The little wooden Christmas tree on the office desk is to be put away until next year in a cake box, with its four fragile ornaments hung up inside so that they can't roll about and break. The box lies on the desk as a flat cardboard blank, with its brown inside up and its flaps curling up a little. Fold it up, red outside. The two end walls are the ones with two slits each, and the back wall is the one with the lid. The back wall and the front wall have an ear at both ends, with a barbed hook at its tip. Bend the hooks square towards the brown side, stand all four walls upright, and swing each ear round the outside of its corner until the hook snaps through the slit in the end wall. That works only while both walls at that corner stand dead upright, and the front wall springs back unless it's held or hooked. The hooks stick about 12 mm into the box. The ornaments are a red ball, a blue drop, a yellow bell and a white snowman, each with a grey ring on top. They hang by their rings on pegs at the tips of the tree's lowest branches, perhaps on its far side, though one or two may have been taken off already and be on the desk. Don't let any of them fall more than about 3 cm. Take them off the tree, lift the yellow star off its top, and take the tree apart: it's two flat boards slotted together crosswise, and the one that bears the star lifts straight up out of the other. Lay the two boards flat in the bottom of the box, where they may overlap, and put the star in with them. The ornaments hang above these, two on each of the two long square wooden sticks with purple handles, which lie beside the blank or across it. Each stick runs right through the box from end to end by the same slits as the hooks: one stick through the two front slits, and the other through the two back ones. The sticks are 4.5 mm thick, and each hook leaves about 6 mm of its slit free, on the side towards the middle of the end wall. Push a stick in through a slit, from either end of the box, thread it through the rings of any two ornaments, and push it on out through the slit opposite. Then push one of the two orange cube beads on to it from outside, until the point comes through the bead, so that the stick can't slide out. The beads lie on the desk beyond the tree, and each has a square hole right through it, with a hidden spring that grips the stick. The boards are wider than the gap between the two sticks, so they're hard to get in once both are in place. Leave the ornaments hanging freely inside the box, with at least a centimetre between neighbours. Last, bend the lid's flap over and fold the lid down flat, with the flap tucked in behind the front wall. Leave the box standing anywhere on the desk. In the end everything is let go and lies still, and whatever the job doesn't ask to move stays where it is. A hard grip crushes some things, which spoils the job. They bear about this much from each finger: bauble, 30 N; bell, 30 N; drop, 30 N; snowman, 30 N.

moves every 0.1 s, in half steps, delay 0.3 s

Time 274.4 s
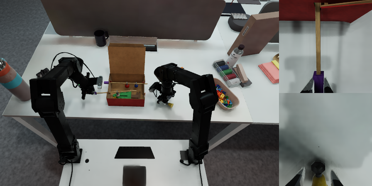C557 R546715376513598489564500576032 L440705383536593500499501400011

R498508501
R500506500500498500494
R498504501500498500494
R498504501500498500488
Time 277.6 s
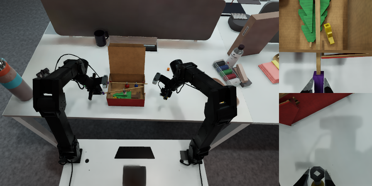C557 R535698380453588506538514591018 L452704383550587500500501400011

R467458503515482544500
R467458500518482545500
R467460500516482546500
R469460499515482544500
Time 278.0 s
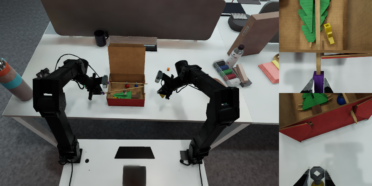C557 R531695381435575508528514595018 L452704383550587500500501400011

R469458499515482544500
R472460500514482543500
R476464499513484538500
R480468498509488531500
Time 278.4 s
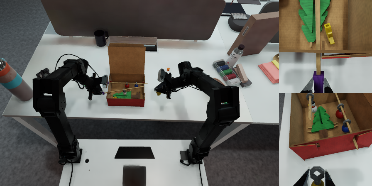C557 R526690382418556507515510598018 L452704383550587501500501400011

R486474496506492521500
R488476497505492519500
R486476496505492522500
R486472496507490525500
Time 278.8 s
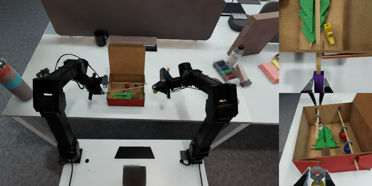C557 R522686383408539504506505600018 L452704383550587500500501400011

R485470497508490527500
R489476496505492519500
R493482495501494512500
R497484492498496507500
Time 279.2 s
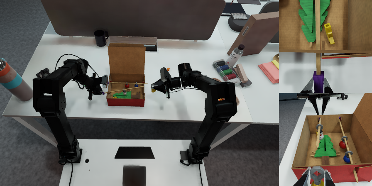C557 R520684383404529502502501600018 L452704383550587500500501400011

R497484492498496507500
R497484492499498506500
R498484494499498506500
R499488496
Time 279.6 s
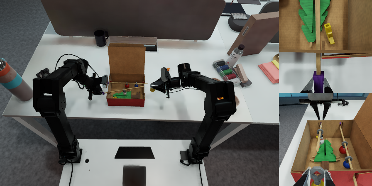C557 R520684383404526501501500600018 L452704383550587500500501400011

R499492496
R499494498
hold
hold
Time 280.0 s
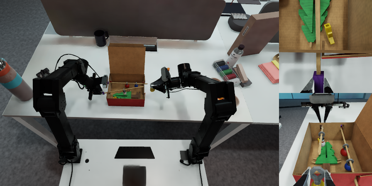C557 R520683383403524500500501600018 L452704383550587500500501400011

hold
R493502501
R487504500
R486506501500502497500
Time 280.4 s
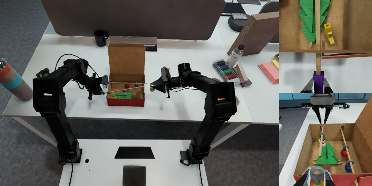C557 R520682382403524500500501600018 L452704383550587500500501400011

R485508504
R487510506501504494500
R487512506501504494500
R491510505
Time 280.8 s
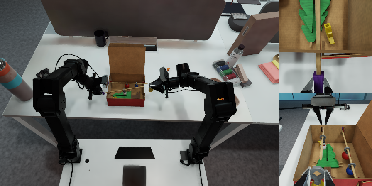C557 R517682382403523499500501600018 L452704383550587500500501400011

R497508505
R501506504
R502506503
R502506503
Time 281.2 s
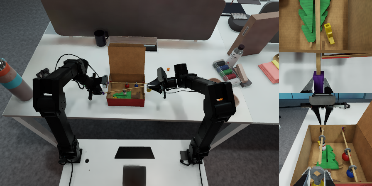C557 R515683382403525500500500600018 L452704383550587500500501400011

R502506503
R502504503
hold
hold
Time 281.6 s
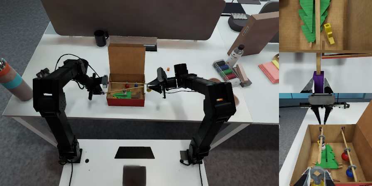C557 R515683382403525501501500600018 L452704383550587500500501400011

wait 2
R492504499
R483506501
R477508500
R477508503
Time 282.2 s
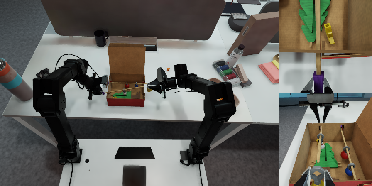C557 R515684383403526501501500600018 L452704383550587500500501400011

R480510503
R481510502
R483508501
R483508501
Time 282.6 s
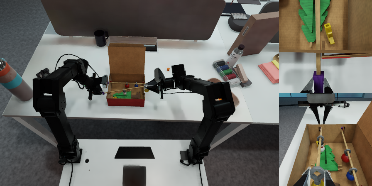C557 R511685383403526501501500600018 L452704383550587500500501400011

R488506501
R488508501
R486508501
R487508500
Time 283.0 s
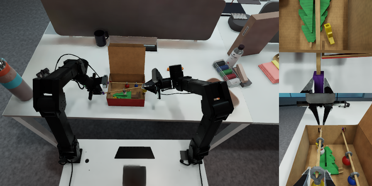C557 R509685383403526501501500600018 L452704383550587500500501400011

R493506501
R498504501
R498504501
R498504501
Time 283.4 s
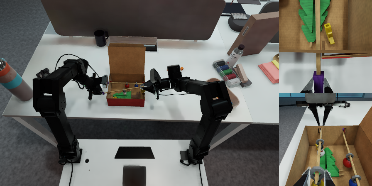C557 R507686383403526501501500600018 L452704383550587500500501400011

R498504501
hold
hold
hold
R487504500
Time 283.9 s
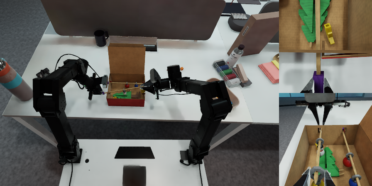C557 R507686383403526501501500600018 L452704383550587500500501400011

R474508500
R469510499
R473510501
R478508502
R488504501
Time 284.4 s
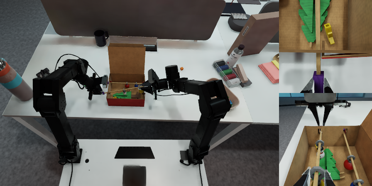C557 R504687383403526501501500600018 L452704383550587500500501400011

R491504502
R488506501
R486506501
R486504501
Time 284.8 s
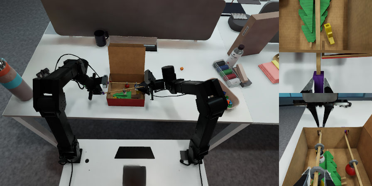C557 R500689383403526501501500600018 L452704383550587500500501400011

R488502501
R492502503501500502516
R497500502501500502516
R498498501500500500511
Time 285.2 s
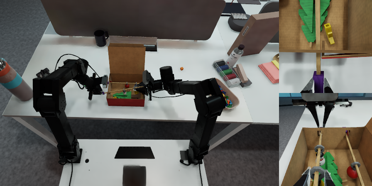C557 R497690383404526501501500600018 L452704383550587500500501400011

hold
hold
hold
hold
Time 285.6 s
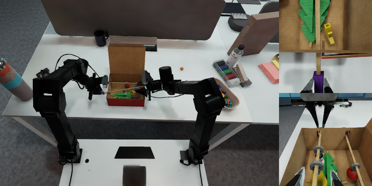C557 R497690383403526501501500600032 L452704383550587500500501400011

hold
hold
hold
hold
R517478499 L487504500
